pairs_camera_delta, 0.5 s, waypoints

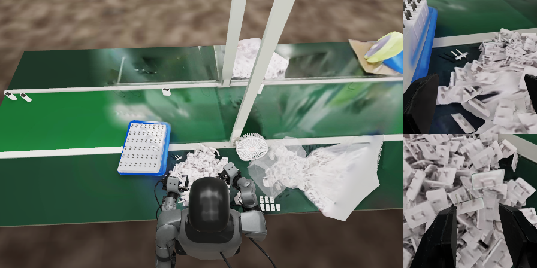R 104 187 1094, -54 -24 81, 75 -56 34, 39. L -110 199 1055, 15 -67 73, 99 12 -9, 80. Camera 1132, 1 -46 -89

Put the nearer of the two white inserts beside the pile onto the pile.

R: position x=+9 y=-8 z=-36 rotation rx=+4.3 ry=-3.2 rz=+0.1 grip=+1
